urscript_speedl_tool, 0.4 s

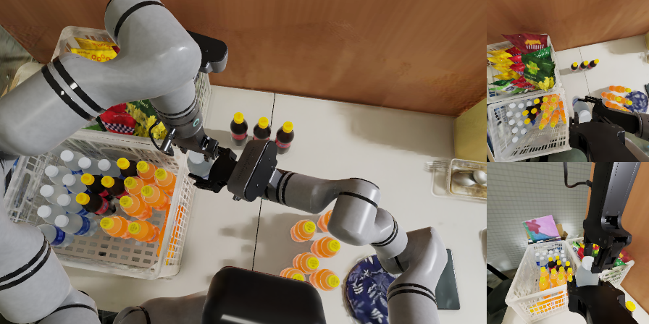R -83 648 197, -77 53 36, 42 0 91, 53. L -87 574 202, 0 100 0, 94 0 -35, 42. Camera 1008, 0 95 30, 100 0 0

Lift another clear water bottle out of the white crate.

speedl(in_tool([-0.071, 0.106, -0.005, -0.05, -0.01, 0.03]), a=5) # right
rq_move(205) # right
speedl(in_tool([-0.059, -0.083, -0.044, 0.00, -0.02, 0.09]), a=5) # left
rq_move(85) # left
